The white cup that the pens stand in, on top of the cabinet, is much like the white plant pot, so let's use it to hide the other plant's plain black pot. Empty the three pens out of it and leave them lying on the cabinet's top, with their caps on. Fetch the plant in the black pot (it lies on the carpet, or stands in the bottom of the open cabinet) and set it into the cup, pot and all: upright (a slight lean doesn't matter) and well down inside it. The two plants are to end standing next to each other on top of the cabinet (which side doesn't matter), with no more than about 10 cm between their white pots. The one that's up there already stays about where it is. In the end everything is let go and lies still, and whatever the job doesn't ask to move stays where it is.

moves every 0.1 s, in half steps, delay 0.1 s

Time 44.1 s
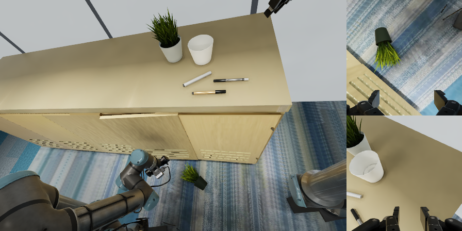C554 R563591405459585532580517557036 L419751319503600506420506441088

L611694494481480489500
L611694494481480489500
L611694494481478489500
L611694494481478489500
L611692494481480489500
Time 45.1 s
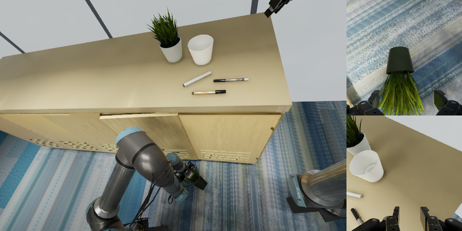C554 R563591405459585532580517557036 L451806319515598488434501425088

L538568497492492495500
L524542498496496498500
L514524499
L506512498
L504506498
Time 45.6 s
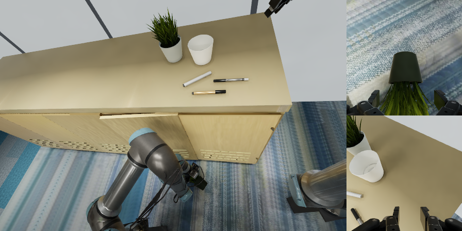C554 R563591405459585532580517557036 L455814318517598486436500423088

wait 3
L502522496
L504540494
L507564492
L509582489
L509584489
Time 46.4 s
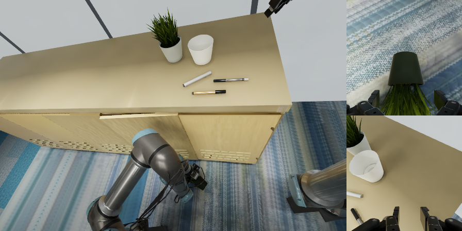C554 R563591405459585532580517557036 L456819318517598486436500423088

L509582489
L509572489
L509564491
L509556493
L507550492
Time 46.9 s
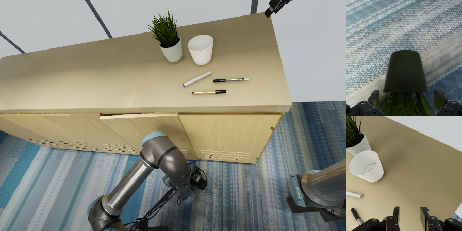C554 R563591405459585532580517557036 L457831316517598486436500423088

L504536494
L504524496
L502512498
L500506500
hold
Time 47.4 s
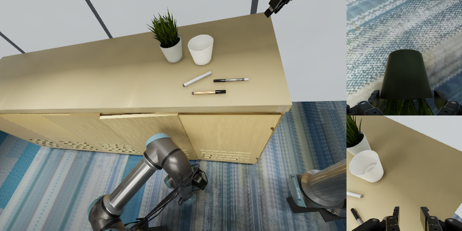C554 R563591405459585532580517557036 L458835315517598486436500423088

hold
hold
L500500500500500500460
L500500500500500500460
L500500500500500500460
hold
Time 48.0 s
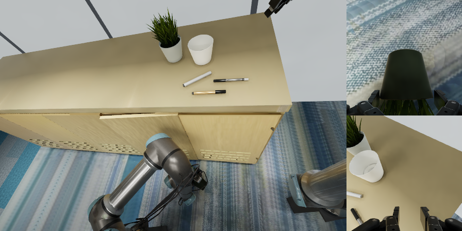C554 R563591405459585532580517557036 L458835315517598486436500423084

L500478500500500500460
L500454500500500500460
L500422500500500500460
L500396502
L500398502
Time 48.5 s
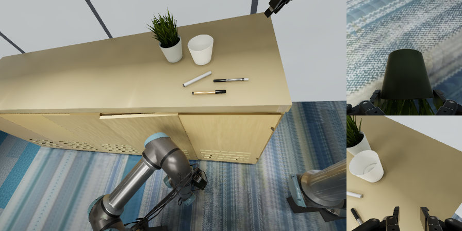C554 R563591405459585532580517557036 L458829315517598486436500423085

L500406500
L500434500
L500458500
L500476500
L500486500
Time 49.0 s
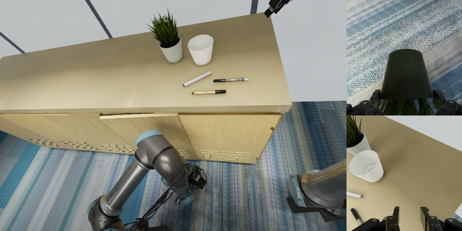C554 R563591405459585532580517557036 L458818315517598486436500423085

L500492502
L500496502
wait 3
L502474500504500502490
L502448500506502502490
L502396500514506507490
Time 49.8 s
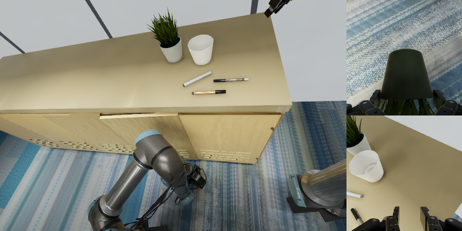C554 R563591405459585532580517557036 L458816315517598487436500423085

L502354500517510509490
L502318500523512512490
L502296500525514512490
L500282500527516514490
L500276500529516514490
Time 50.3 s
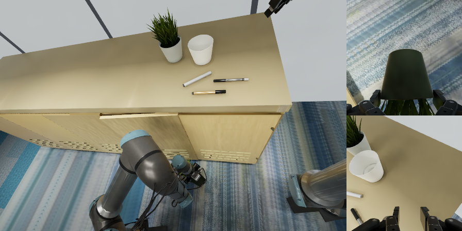C554 R563591405459585532580517557036 L459792316511599496432505427085

L500274500529516514490
L500272500529516514490
L500270500529516514490
L498270500529516514490
L498270500529516514490
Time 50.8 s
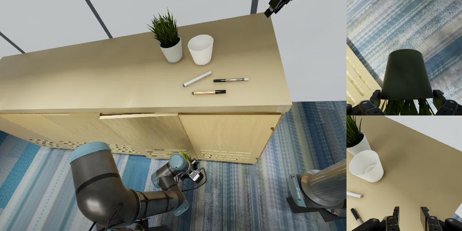C554 R563591405459585532580517557036 L459757316504599510426510434085

L498270500529516514490
L498270500529516514490
L502268500529516514490
L502268500531516514490
L502266500531516514490
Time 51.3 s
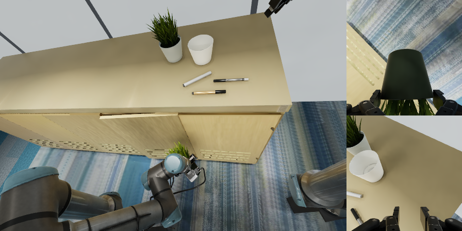C554 R563591405459585532580517557036 L459723317498597525420513442085

L502266500531516514490
L502266502529518514490
L500266502529518514490
L500266502529518514490
L500264502529516514490
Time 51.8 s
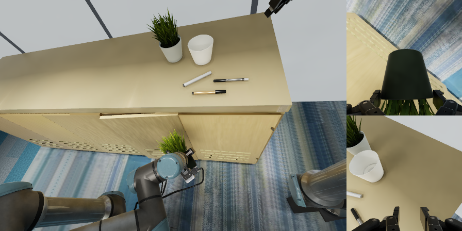C554 R563591405459585532580517557036 L459688317494591540414515452085

L502264500529516514490
L502266500529516512490
L502266500529516512490
L502266502529516512490
L502266502529516514490
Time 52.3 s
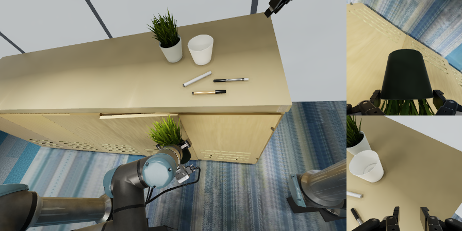C554 R563591405459585532580517557036 L460653317491584554409515461085

L504266504531516514490
L506266506531516514490
L512268523531518514490
L521274538533518514490
L537292573533520516490
